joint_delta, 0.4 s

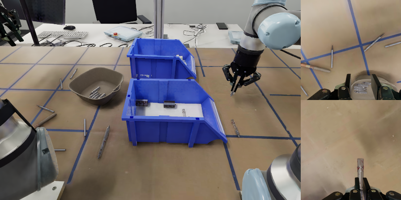R joints 81 -82 122 -131 -90 22, 478 -313 90, 0 1 -100, -51 -86 0, 8. L joints -55 -100 -92 -86 79 -39, 530 522 254, 0 -23 -97, 97 -26 6, 34. Camera -68 -18 508, 74 5 -67, 5 -100 -2

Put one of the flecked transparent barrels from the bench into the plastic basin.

R499474482541500500492 L500500500500500500499
